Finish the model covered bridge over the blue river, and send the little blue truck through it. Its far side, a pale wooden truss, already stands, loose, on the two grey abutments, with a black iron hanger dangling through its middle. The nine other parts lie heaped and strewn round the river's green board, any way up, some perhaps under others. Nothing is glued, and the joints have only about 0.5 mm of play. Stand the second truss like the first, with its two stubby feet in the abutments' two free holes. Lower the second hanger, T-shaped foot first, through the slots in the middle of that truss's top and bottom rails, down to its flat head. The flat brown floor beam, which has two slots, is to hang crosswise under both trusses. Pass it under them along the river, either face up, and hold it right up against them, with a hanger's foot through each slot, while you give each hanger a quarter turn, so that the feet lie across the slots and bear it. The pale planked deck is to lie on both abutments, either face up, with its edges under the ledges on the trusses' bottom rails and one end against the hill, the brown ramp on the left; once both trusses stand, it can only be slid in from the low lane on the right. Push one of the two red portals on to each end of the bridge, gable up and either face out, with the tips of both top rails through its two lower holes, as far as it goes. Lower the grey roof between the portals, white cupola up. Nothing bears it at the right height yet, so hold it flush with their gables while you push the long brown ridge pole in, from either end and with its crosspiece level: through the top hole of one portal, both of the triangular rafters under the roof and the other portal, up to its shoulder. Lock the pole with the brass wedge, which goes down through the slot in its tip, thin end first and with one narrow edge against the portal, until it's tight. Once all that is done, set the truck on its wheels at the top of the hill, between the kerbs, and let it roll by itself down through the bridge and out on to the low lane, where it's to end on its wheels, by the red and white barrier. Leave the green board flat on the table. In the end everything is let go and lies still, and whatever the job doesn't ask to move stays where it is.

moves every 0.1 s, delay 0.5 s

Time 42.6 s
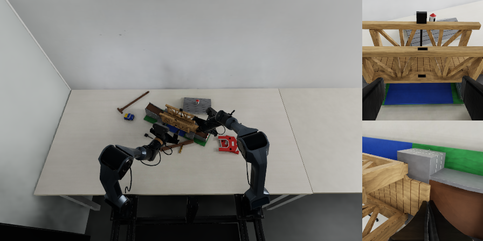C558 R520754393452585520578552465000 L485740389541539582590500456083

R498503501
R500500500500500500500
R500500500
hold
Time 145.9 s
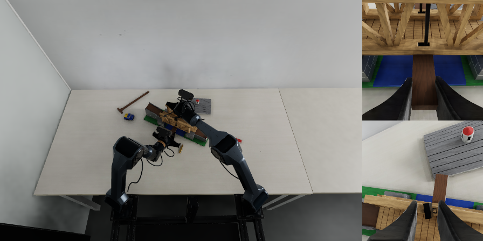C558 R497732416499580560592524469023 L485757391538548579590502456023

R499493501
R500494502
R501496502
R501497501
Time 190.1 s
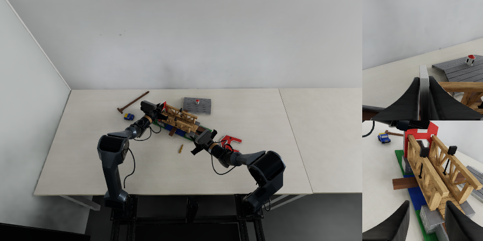C558 R514733375440536572572486568039 L471730421544525586589497455008

L501502500
hold
L499501501
L499501501
L499502501
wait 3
L499500500
hold
L500500500
L501501499
L502501499
L503501498
L504501497
L505501497
L505501496
L505501496
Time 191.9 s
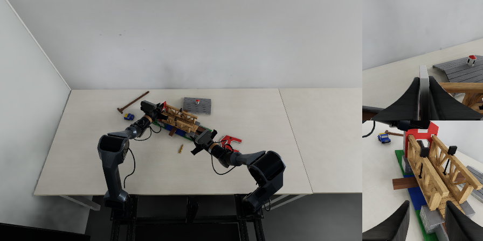C558 R514733375440536572572486568039 L470730421544525587590497456008

L506501496
L507501495
L500500500500500500493
hold
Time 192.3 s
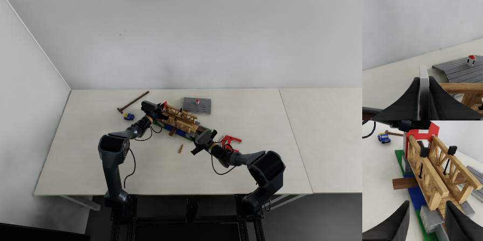C558 R514733375440536572572486568039 L471730421543525587590498456008

hold
hold
hold
L500499499
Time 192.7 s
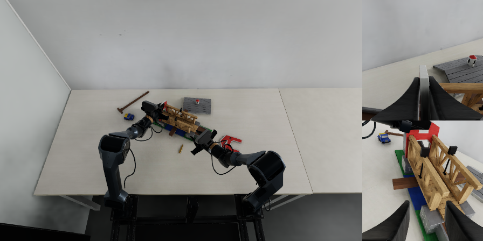C558 R514733375440536572572486568039 L471730421542525587590499457008

L501499500
L502499501
hold
L501499500
L501499499
L501499498
L501499497
L501499496
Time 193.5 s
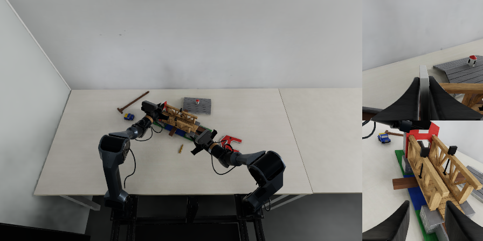C558 R514733375440536572572486568039 L471730421542525587590498457008

L502499497
L503499498
L504499498
L505499498
L506499497
L507499496
L508499496
L509499495
L510499494
L510499494
L511499493
L512499493
L511499493
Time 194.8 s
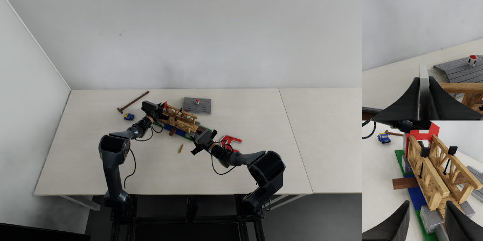C558 R514733375440536572572486568039 L472730421542525587590499457008

L508499494
L508499495
L507499495
L507499495
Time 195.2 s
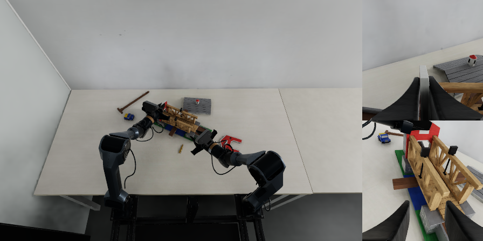C558 R514733375440536572572486568039 L472730421541525588590500457008

L505499496
L503499498
L502499498
L500500500500500500493
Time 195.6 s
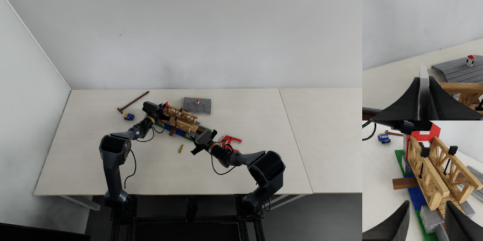C558 R514733375440536572572486568039 L473730420542525587590499457008

hold
hold
hold
L499500501
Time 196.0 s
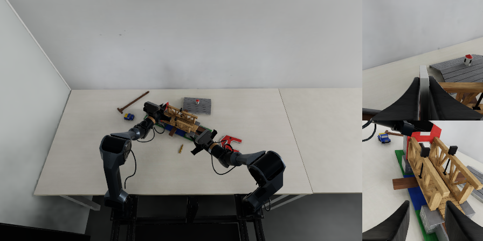C558 R514733375440536572572486568039 L474730420542525587590500457008

L498500502
L498500502
L498500502
L498500502500499500519
L498500502500499500519
L498500502500500501513
L495500503
L494500503
L496499502
L497499502
L498499502
L499499501
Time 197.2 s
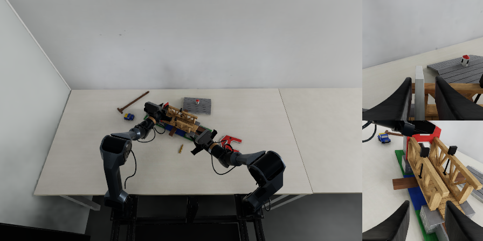C558 R514733375440536572572486568039 L475730419543525587590498456025

hold
hold
hold
R504496504501500497540 L499496498
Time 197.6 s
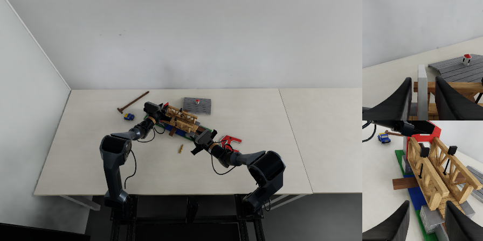C558 R514733375440536572572486568039 L475731419542525587590498457025

R508492507501500494540 L498493496
R512498513499501487540 L496487492
R515504519497501481527 L494484488
R522516522493500473513 L493484485
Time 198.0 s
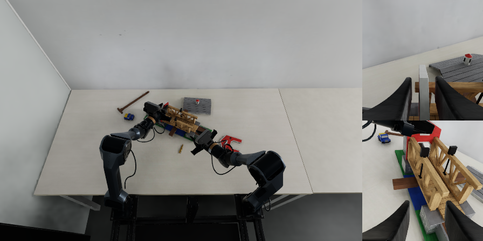C558 R514733375440536572572486568039 L474731420542525587590499457025

R528524523489500469500 L492485484
R535529520485499466500 L492485484
R540532516481498465500 L493485483
R546530510478497466500 L495491488
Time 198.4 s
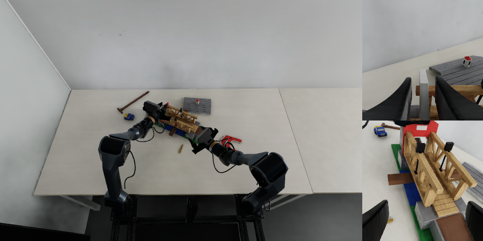C558 R516733376443540571572483567086 L474729419542525587590500456025

R549526504477496467500 L497498492
R552520497474497470500 L499502495
R554515493473497471500 L499503496
R555508488471496473500 L499503496
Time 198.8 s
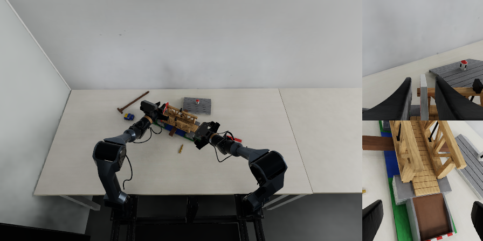C558 R525741384462566564563468571099 L472721415542524587590501456025

R555503484470496474500 L499503496
R549498483471496478500 L499502497
R544495482473497481500
R535497486476498486500
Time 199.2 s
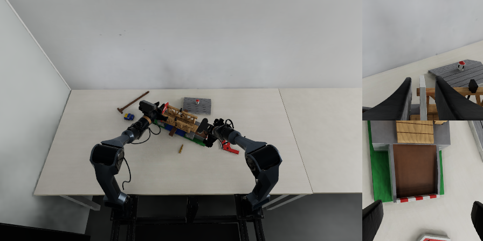C558 R539750386488590543548468582099 L471719413543524587590501456025

R529501489479499489500
R521506492486499492500
R515509494491499495500
R510506497496500497500
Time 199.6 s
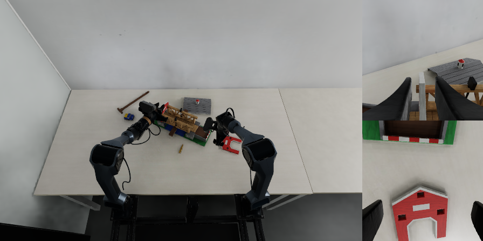C558 R555751382512599513537484591099 L471720412542525587590500456025

R507502499498500498500
R506499500
R506498500
R506498500
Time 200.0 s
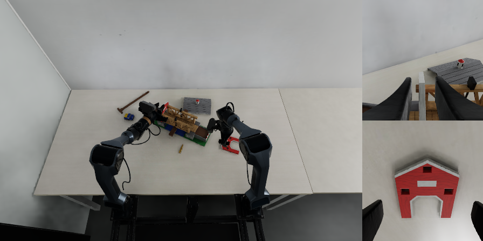C558 R562753379522597493535499594099 L471720412542525587590500456025

R506498500
R505498500
R503498500
R502499500
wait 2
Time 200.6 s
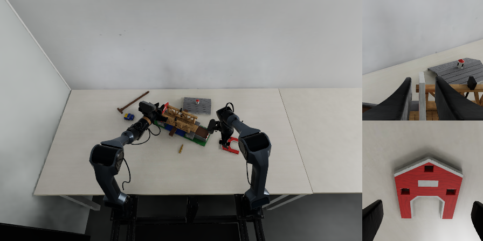C558 R563754378523597492534500594099 L471720412542525587590500456025

hold
hold
R501507500
R502514499
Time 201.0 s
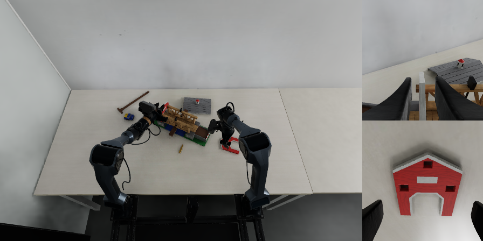C558 R564754378524597491534500594099 L471720412542525587590500456025

R502517499
R502514499
R501513500
R501512500
R501512499
R501512499
R501512499
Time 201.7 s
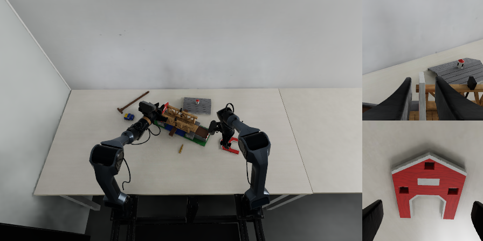C558 R565756378524596490534501594099 L471720412542525587590500456025

R501512499
R500509499
R500506500
R500504500
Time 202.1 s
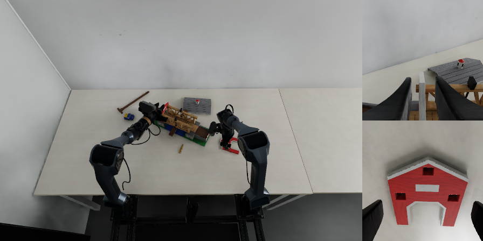C558 R565760378524597490533501594099 L471720412542525587590500456025

R500503500
R500503500
R500503500
R500503499
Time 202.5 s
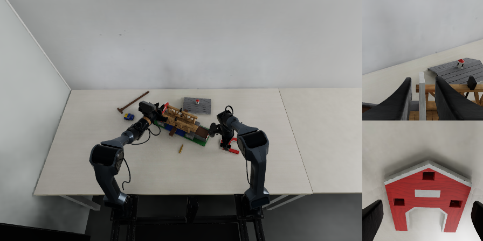C558 R565762378524597490533501594099 L471720412542525587590500456025

hold
hold
hold
hold
R500502500
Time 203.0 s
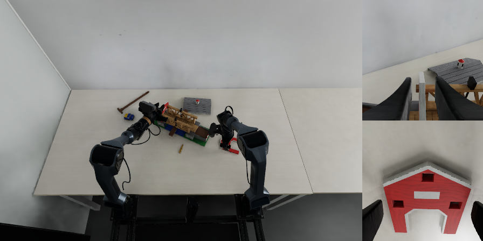C558 R565763378524597491534501594099 L471720412542525587590500456025

R500505500
R501507500
R501508500
R501505500
R500502500
hold
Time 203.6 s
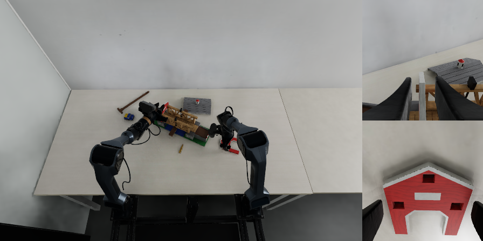C558 R565763378524597491534500594099 L471720412542525587590500456025

hold
R500500500499499500460
R500500500499500500460
R500500500500500500460
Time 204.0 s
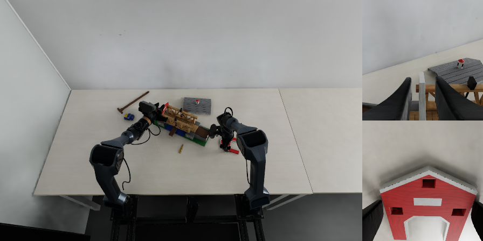C558 R566766378524597491534500594099 L471720412542525587590500456025

R500500500500500500460
R500500500500500500460
hold
hold
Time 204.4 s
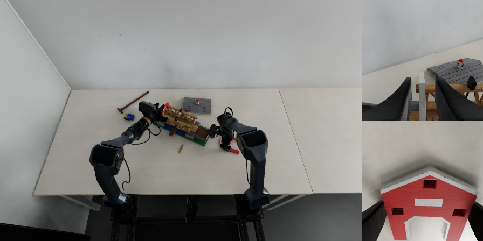C558 R566766378524597491534500594092 L471720412542525587590500456025

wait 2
R500494500
R500488500
R500480501
R500473503502500500490
R502465513511501500490
R503462520519502500490
R503458531529502501490
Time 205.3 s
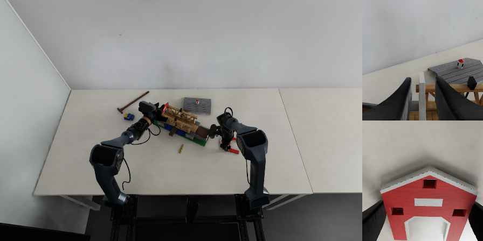C558 R566766378524597491534501594092 L471720412542525587590500456025

R502457537536503502490
R497452540540502506490
R492447539542500509490
R483441533542497513490
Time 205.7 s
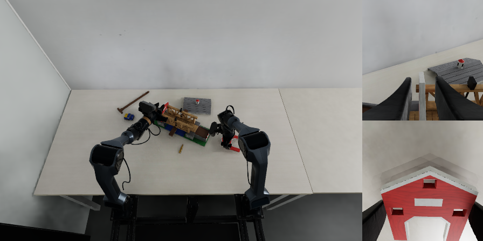C558 R566758379525597495535496594092 L471720412542525587590500456025

R477437528541495515490
R470434518539492519490
R464431511537489522490
R458431499534485525490
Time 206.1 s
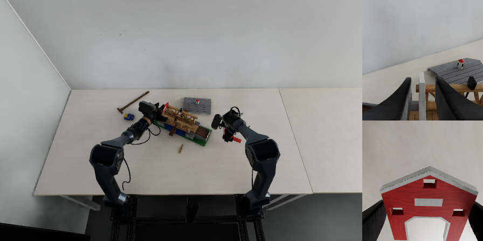C558 R567745390522593530538464585092 L471720412542525587590500456025

R455432490532483527490
R457438481528481528490
R469456483517486521490
R468459477514482522490
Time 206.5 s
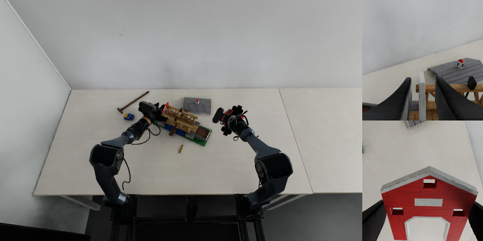C558 R563730398509577563543440567092 L471720412542525587590500456025

R478470476507480523490
R485477475503478526490
R509497491495485524490
R530513507489491521490
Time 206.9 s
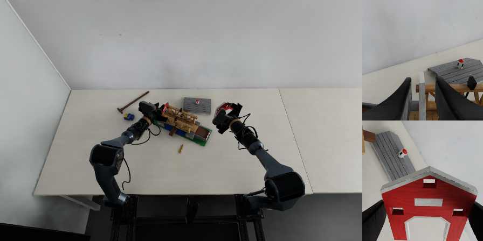C558 R550711396478549584552432552092 L471720412542525587590500456025

R518526519482490522490
R495529523479486525490
R460522517482482523490
R437516511486481520490
